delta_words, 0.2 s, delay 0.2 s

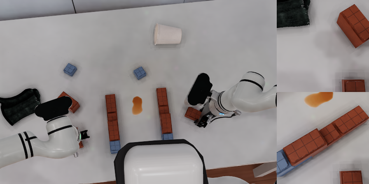R 196 1134 344, -18 98 9, 44 0 90, 31. L -194 1133 270, -7 98 19, 94 0 33, 31. Camera 1162, 0 94 35, 100 0 0

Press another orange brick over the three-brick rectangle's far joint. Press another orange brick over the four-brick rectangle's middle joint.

R left 25 up 30 away 8 cw 10 close 13 L right 27 up 40 away 25 cw 2 close 13
